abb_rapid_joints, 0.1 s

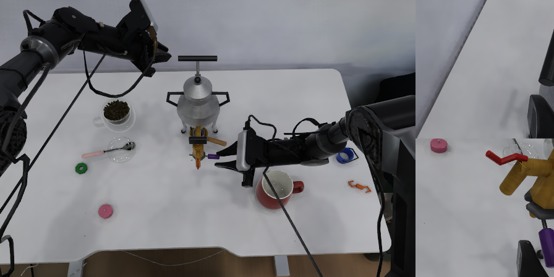R joints 11 134 -54 -74 -54 5, 340 -53 136, 17 84 -51, 98 -10 16, 22. L joints -9 128 -107 -52 50 87, 527 76 309, 34 -69 -64, -92 -39 -7, 9. Camera -1 0 850, 49 -2 -87, -4 -100 1
T_ROB_R: MoveAbsJ [11.3,134.3,-54.3,-74.3,-54.0,5.2], vmax, fine, tool0;
T_ROB_R: g_MoveTo 22.2;
T_ROB_L: MoveAbsJ [-8.7,128.1,-107.1,-52.1,50.2,86.5], vmax, fine, tool0;
T_ROB_L: g_MoveTo 9.3;

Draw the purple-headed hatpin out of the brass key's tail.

T_ROB_R: MoveAbsJ [10.8,134.6,-54.9,-74.5,-54.1,4.8], vmax, fine, tool0;
T_ROB_R: g_MoveTo 23.1;
T_ROB_L: MoveAbsJ [-11.6,124.5,-101.2,-39.3,39.4,76.1], vmax, fine, tool0;
T_ROB_L: g_MoveTo 14.8;
